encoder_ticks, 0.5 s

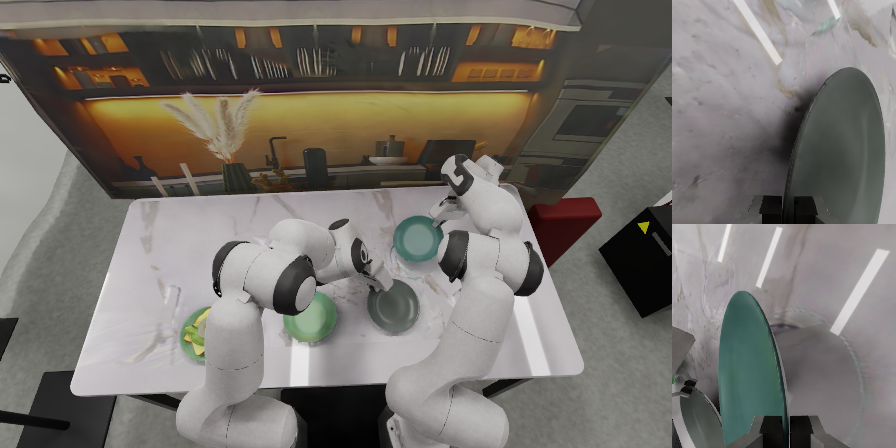R joints -26 49 6 -78 19 96 -12, 609 -375 109, -30 54 -79, 38 -69 -62, 4. L joints -13 34 -21 -121 -34 140 87, 410 -132 46, -39 -39 -84, -59 -59 55, 6. Camera -94 -4 1219, 55 -1 -84, -5 -100 -2
1752,2603,2121,1155,2263,3141,1912,4,1898,2437,1813,672,1663,3642,3040,6

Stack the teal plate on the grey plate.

1752,2603,2121,1155,2263,3141,1912,0,1852,2456,1842,673,1700,3697,3010,1
